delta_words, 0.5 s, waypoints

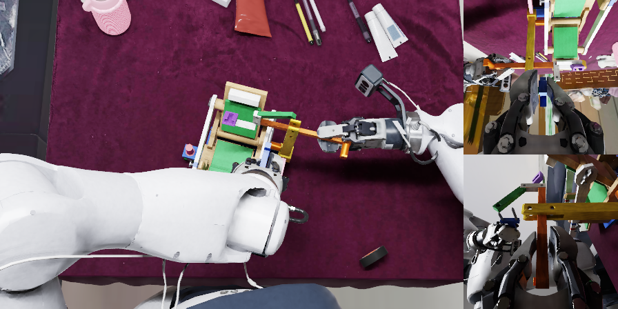R 164 1095 307, -100 1 -1, 1 100 0, 15. L 52 1020 231, 14 87 48, -96 1 26, 10. Camera 1326, 0 97 24, 100 0 0

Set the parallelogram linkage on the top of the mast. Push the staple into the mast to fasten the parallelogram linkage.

R down 14 tipaway 0 close 15 L right 0 tipaway 0 close 10
